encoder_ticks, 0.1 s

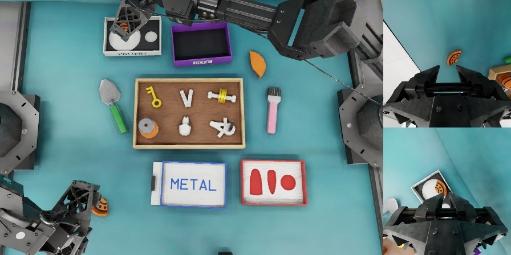R joints -24 58 -50 -8 55 12, 291 145 46, 28 37 -88, 84 -54 4, 12. L joints -39 4 35 -1 51 157, -198 222 56, -1 0 -100, 96 -27 -1, 49. Camera -128 -3 673, 20 0 -98, -2 -100 0
1772,2706,1477,1958,2676,2181,12,1601,2093,2449,2038,2624,3836,49

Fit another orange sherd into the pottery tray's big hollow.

1772,2689,1472,1960,2679,2180,11,1601,2093,2449,2038,2624,3836,50
